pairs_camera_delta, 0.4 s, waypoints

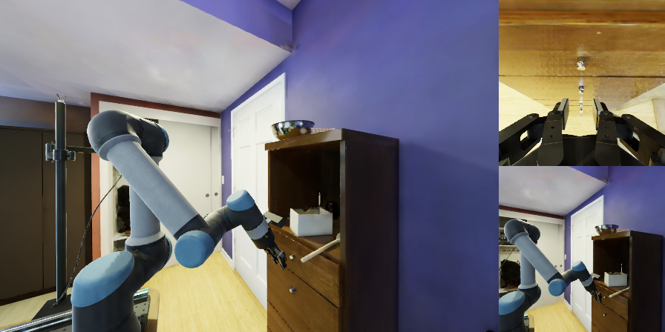R 106 341 566, 48 83 28, 50 0 -87, 30. Camera 497, 0 -100 0

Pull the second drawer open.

position x=+33 y=+114 z=+20 rotation rx=-0.5 ry=+0.0 rz=+0.5
